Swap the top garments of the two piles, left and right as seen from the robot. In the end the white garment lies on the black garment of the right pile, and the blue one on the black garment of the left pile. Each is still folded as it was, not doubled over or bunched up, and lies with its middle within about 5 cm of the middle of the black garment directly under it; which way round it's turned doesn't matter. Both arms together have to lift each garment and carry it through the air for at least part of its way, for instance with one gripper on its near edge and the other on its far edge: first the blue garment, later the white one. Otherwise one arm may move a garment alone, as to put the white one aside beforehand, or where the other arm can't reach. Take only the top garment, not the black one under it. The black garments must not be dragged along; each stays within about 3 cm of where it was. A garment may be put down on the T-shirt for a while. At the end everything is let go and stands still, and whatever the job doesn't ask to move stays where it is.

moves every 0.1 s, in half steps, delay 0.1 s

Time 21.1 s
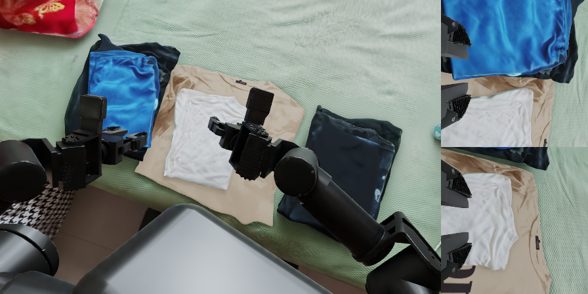C578 R508709314483583553593531481035e579643222 L445705301521586546597489477034e377620217

R571528505498514486500e501508483 L556550411498508501500
R568530504498514486500 L555550414497508499500
R551522503499510490500 L541536437499506498500
R536516501498506494500 L528526456
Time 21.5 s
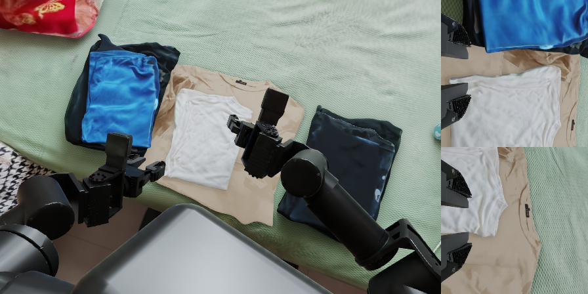C578 R520713316495584554594523474035e579644220 L454714287523586545596490472034e381623209

R519508500 L513512481
R510504499 L504504492
R506500500
R504500501
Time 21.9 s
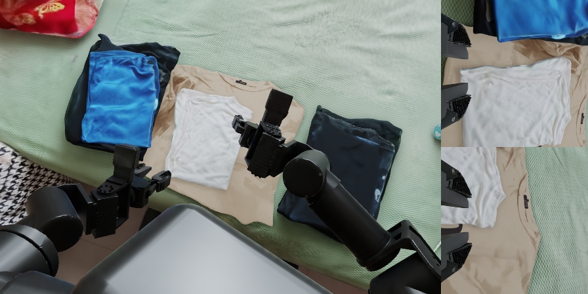C578 R523714316497585553594521472035e580643220 L457716283523586545595489472034e382624207

R504500499
R504500499
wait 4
R502512506 L502512508500502500500
R502522512 L506522513
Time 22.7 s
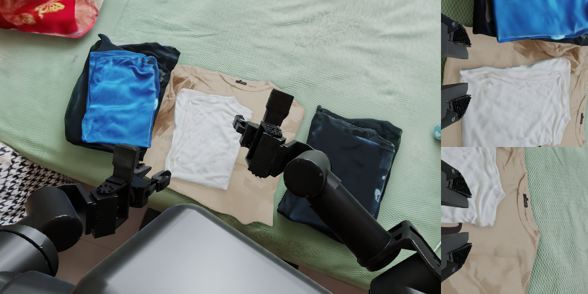C578 R523715316498585553594521472035e580644220 L457716283523586545595489472034e382624208

R499540525 L513540523
R499554536 L520554530
R504554532 L520552530
R504548528499502498500 L517544526
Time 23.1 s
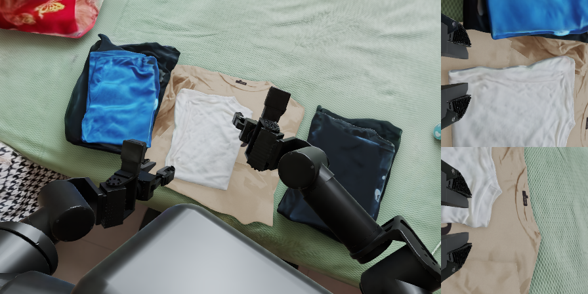C578 R523723321497585553594521472035e576644223 L459725288523586545595489471034e386630211

R501536523 L515534521
R499528517 L513526515
R500518513 L511518509
R499512511 L508512506
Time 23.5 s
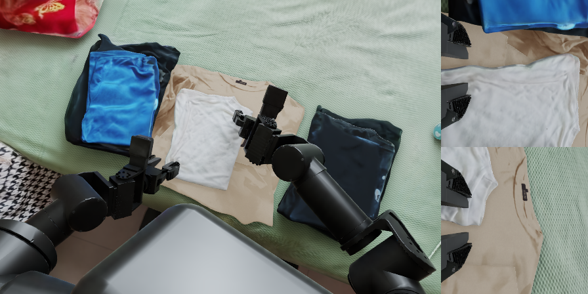C578 R524730325498585553593520471035e571644227 L461732292523586545595489471034e390635214

R497506505500500500465 L506506505499502498466
R500504500500500500465 L504502501499502498466
R499504496500500500474 L502500499500500500475
R501510491497500499490 L502500499500500500491
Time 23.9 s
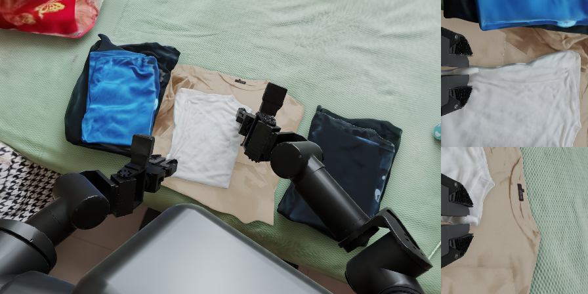C578 R523730327498584554593521471009e570644228 L461733293524586545595489470010e391636215

R501510491497500499492 L501500497500500500491
R501510491497500499492 L501500497500500500491
R500508492497500499492
R500496494 L501488497
